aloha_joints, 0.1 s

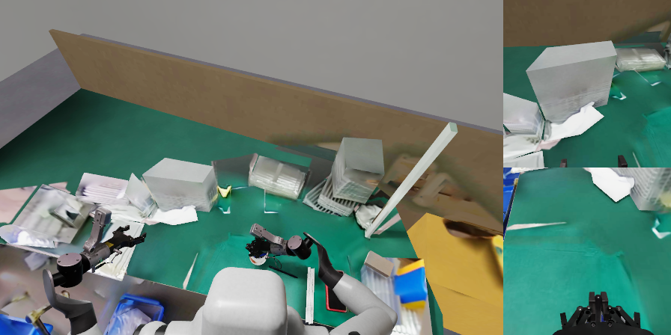R joints 27 42 -51 -104 29 32 30, 394 6 94, 24 75 -61, 95 -31 -1, 8. L joints 22 41 -56 -118 -11 59 -72, 358 429 283, 75 -32 -58, -37 -93 3, 71. Camera -59 -8 1217, 62 1 -78, 3 -100 1
[0.388, 0.709, -0.975, -2.064, -0.200, 1.025, -1.250, 1.00, 0.478, 0.731, -0.895, -1.806, 0.514, 0.563, 0.524, 0.11]

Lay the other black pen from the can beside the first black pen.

[0.388, 0.709, -0.975, -2.064, -0.200, 1.025, -1.250, 1.00, 0.527, 0.718, -0.866, -1.865, 0.548, 0.665, 0.522, 0.00]
